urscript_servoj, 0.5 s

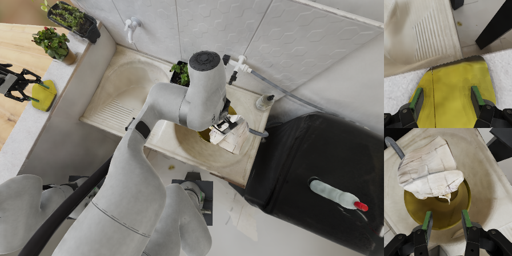R joints -56 -31 41 -139 6 109 121, 375 -418 298, -17 -20 -97, -64 76 -5, 50. L joints -89 -30 101 -113 9 103 128, 489 410 242, -19 -40 -90, -87 49 -3, 75. Camera 232 -336 929, 16 3 -99, 4 -100 -2
servoj([-0.9710, -0.5399, 0.7238, -2.4186, 0.1043, 1.9006, 2.1036]) # right
rq_move(116) # right
servoj([-1.5480, -0.5319, 1.7557, -1.9744, 0.1492, 1.7958, 2.2356]) # left
rq_move(43) # left

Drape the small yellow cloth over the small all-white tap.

rq_move(115) # right
servoj([-1.5419, -0.5062, 1.7500, -2.0277, 0.1600, 1.8342, 2.1957]) # left
rq_move(44) # left
